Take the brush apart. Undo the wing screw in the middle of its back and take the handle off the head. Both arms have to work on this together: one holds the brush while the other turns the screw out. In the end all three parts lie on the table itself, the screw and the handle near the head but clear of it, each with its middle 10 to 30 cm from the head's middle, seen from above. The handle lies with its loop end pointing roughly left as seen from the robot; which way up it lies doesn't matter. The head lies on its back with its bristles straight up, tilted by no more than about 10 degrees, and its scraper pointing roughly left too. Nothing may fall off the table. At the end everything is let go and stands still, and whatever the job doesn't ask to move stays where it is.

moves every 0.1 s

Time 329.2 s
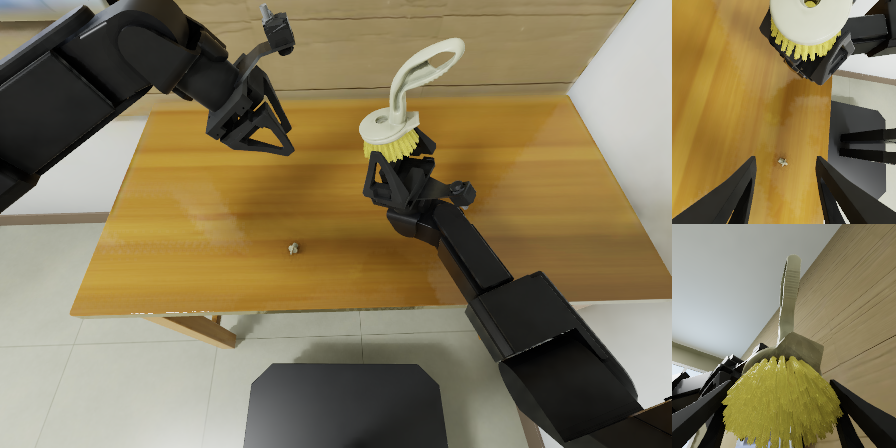C560 R513569325464408515553493585073e572599252 L480570325564577497510487401045e388545283

L505438517505521488500
L514440516505522487500
L530450512505521488500e529465537
L540460510504520489500e536464539
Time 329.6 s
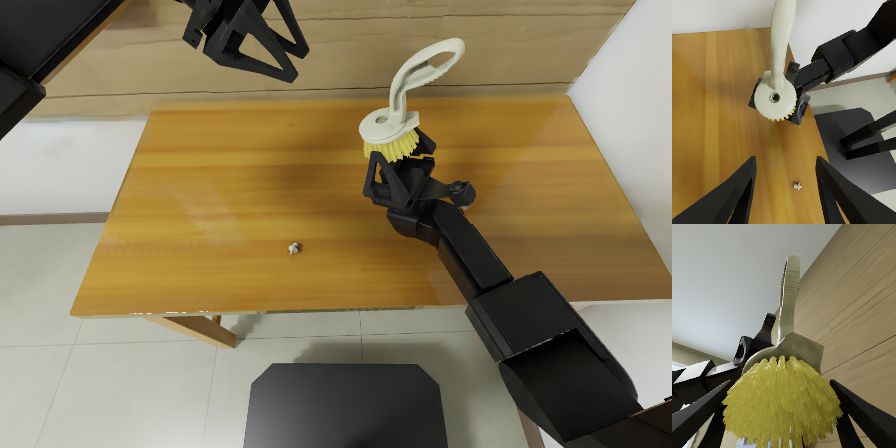C560 R513569325464408515553493585073e572599252 L488546328574564478474496403045e397534295

L543479504503518493500
L545491504502513494500
L535499501500509496500
L525497502500506497500e523489514
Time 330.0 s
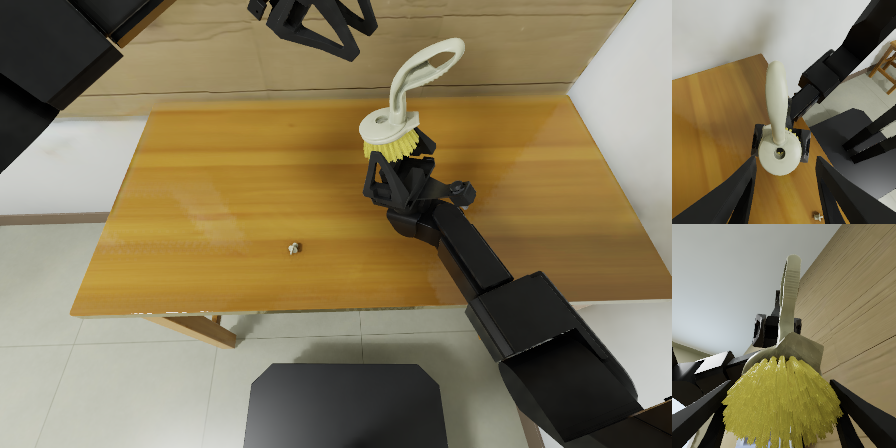C560 R513569325464408515553493585073e572599252 L505541327574557464455502411045e411530305

L511497504e509487507
L500500506
L498502503
L498502502
